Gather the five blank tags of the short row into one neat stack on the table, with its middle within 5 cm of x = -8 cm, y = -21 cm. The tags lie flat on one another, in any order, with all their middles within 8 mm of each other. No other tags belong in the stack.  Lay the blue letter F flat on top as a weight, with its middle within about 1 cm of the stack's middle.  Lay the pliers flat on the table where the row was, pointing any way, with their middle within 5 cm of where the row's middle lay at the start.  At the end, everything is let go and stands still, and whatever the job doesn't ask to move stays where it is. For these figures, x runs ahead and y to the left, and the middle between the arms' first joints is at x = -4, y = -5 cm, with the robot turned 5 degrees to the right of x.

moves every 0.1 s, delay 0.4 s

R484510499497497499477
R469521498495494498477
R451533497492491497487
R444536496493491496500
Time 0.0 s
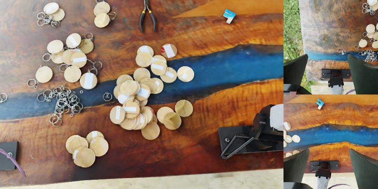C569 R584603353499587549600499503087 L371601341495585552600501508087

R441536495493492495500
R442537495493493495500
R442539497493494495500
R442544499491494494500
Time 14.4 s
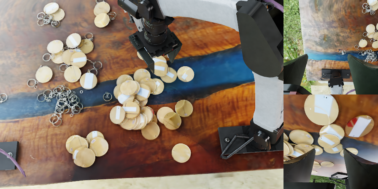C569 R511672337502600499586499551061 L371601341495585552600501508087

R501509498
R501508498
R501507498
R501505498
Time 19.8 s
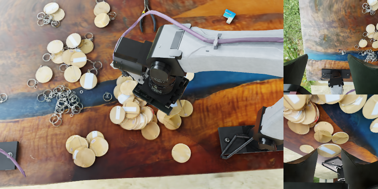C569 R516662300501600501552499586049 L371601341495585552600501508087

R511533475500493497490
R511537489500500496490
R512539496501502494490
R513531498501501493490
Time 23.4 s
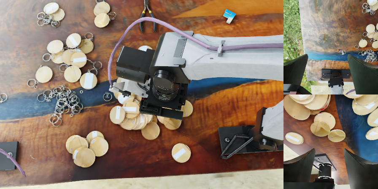C569 R520662305503600499521500598062 L371601341495585552600501508087

R496516528501492501500
R496521514501494501500
R499524508501496501500
R505517503500497499500
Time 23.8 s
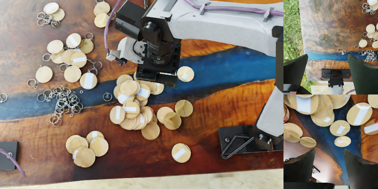C569 R517664326503600498516501599062 L371601341495585552600501508087

R506508502
R504501503
R502500504
R502500504
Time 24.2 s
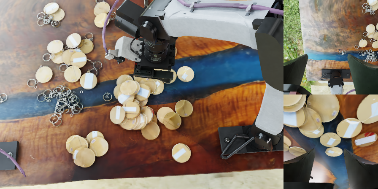C569 R515671330501600499511501599062 L371601341495585552600501508087

R502500504
R502500503
R501500502
hold
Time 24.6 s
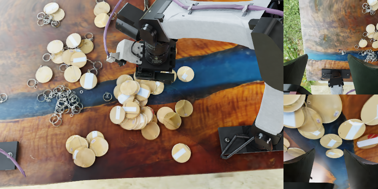C569 R516672330502600499510501600062 L371601341495585552600501508087

hold
R499504500
R498508500
R499511499
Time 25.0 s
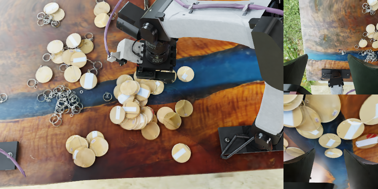C569 R516672331502600499509501600062 L371601341495585552600501508087

R501511498
R501509497
R501508498
R501507498
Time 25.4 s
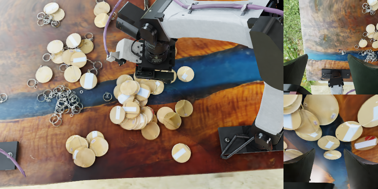C569 R516673331501600499509500600062 L371601341495585552600501508087

R501507498
R501505497
R501503497
R501502498
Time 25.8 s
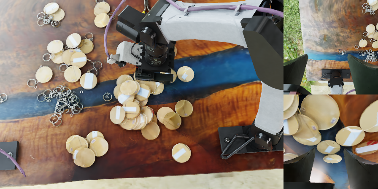C569 R516676331501600499509501600062 L371601341495585552600501508087

R501502498
R501502498
R501502497
R501502498
R501502498
R502502498
R502502498
R502502498
R502502498
R502502498
R502502498
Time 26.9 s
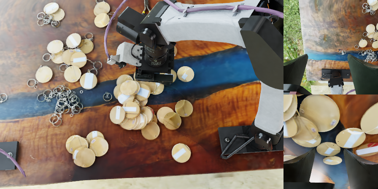C569 R516677331501600499509500600062 L371601341495585552600501508087

R502502498499501499473
R502502498499501499473
R501500498499501500484
R500500498499501500486
R500500498499501500486
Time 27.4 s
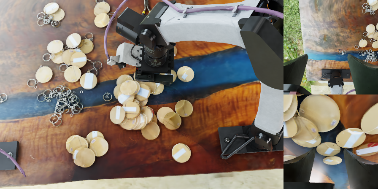C569 R516677331502600500508500600057 L371601341495585552600501508087

R501500498499501500486
R500494498
R500489498
R500482499
R497475501
R492476504501501504490
R487477508503501506490
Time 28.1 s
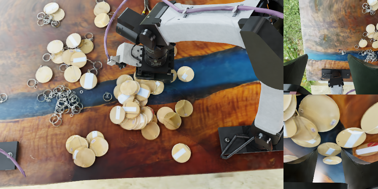C569 R516677331502600500508500600050 L371601341495585552600501508087

R486480508504501507490
R487481508503501506490
R488481507503501506490
R487481508503501506490
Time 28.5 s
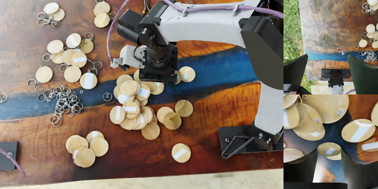C569 R519676329507600497508503600050 L371601341495585552600501508087

R490485506503501506490
R493488503502500505490
R496492501501500503490
R498497501
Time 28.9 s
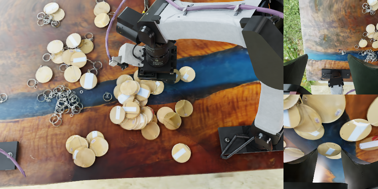C569 R518674330506600497509502600050 L371601341495585552600501508087

hold
hold
hold
R502487492
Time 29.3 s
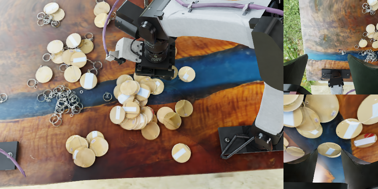C569 R516671331502600500509500600050 L371601341495585552600501508087

R502474484
R501476462501502501490
R497485443502502503490
R504498425500503500490
R511507419498506497490
R513509420499508497490
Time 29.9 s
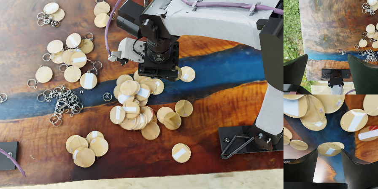C569 R517666328503600498510501600050 L371601341495585552600501508087

R512508422499509498490
R511510426500509498490
R511514430500510498490
R510524448500510498490
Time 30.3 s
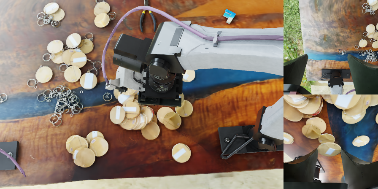C569 R518662305501600500508500600050 L371601341495585552600501508087

R510531465500509497490
R510536483501508496490
R511538493501505495490
R512531497502503494490
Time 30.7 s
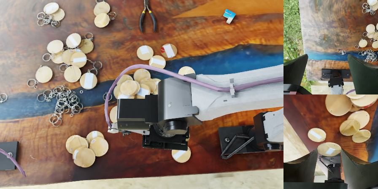C569 R519663280499600500509500600050 L371601341495585552600501508087

R514522499502501493490
R511515499502500495490
R510514500502499495490
R511514500502499495490
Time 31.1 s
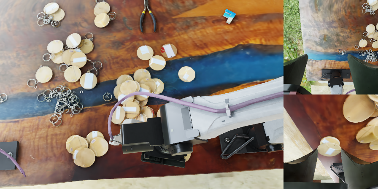C569 R519671274497600499517501599050 L371601341495585552600501508087

R511514500502499495490
R509511501501499495490
R504506501
R501503501
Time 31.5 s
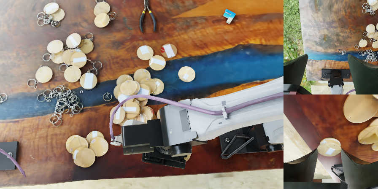C569 R520672274498600499518501598050 L371601341495585552600501508087

hold
hold
hold
R501500501501500500517
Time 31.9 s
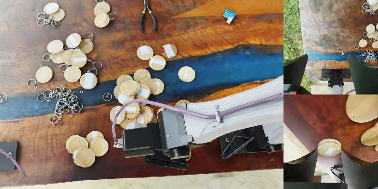C569 R522675274502600500517500599050 L371601341495585552600501508087

R500500501501500500517
R500500501501500500513
hold
hold
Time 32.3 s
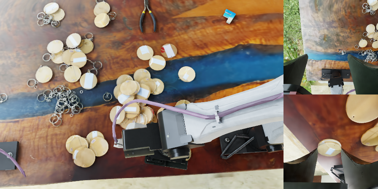C569 R522675274502600500517500599051 L371601341495585552600501508087

hold
R499481503
R498462505
R486452526499503503500
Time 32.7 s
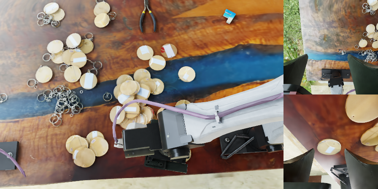C569 R522675274502600500517500599065 L371601341495585552600501508087

R471450546499506509500
R468465566499508509500
R472479573500507506500
R474490576500505503500
